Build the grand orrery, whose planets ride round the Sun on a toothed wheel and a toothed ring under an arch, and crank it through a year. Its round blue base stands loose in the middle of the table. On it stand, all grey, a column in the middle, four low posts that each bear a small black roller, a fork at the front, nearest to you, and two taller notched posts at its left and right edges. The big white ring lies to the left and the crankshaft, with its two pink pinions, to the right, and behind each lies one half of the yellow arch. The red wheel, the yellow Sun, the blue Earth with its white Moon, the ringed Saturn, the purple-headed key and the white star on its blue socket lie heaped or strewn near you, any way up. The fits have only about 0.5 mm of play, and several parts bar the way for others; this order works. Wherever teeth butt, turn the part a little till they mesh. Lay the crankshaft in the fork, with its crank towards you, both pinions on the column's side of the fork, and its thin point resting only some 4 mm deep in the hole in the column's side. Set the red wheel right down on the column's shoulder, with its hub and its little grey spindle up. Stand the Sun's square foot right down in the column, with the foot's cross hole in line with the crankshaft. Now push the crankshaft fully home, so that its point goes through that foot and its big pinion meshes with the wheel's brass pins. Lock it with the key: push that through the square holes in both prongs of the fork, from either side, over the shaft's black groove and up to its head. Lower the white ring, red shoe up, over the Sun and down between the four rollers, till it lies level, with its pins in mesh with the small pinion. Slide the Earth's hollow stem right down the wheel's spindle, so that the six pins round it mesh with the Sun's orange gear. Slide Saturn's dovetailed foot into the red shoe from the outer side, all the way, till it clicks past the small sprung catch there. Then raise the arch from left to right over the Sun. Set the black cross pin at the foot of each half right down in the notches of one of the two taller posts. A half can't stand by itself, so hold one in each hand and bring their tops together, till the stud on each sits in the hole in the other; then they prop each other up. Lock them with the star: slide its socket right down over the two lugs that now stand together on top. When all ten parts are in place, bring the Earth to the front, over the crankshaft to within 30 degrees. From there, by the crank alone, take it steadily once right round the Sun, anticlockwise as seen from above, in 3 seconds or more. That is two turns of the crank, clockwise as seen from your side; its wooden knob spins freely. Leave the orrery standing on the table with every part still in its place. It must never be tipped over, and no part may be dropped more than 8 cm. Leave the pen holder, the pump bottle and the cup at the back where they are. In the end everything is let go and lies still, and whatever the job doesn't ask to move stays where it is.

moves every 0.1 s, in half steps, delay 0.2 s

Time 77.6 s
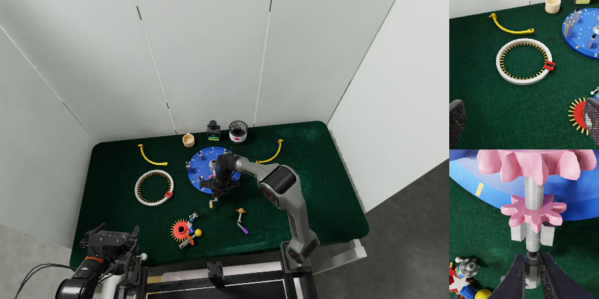C558 R492754346477595480596526512013 L418703301503556583600506493100

R504504496
R504502496
R504496498
R504494502
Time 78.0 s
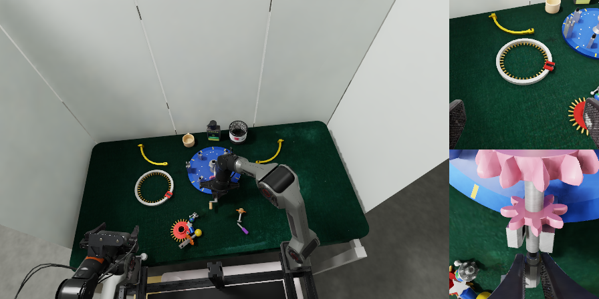C558 R491756346477595479596525509012 L418703301503556583600506493100

R504494502
R502494502
R502494500
R502494500
R502494500
R502494500
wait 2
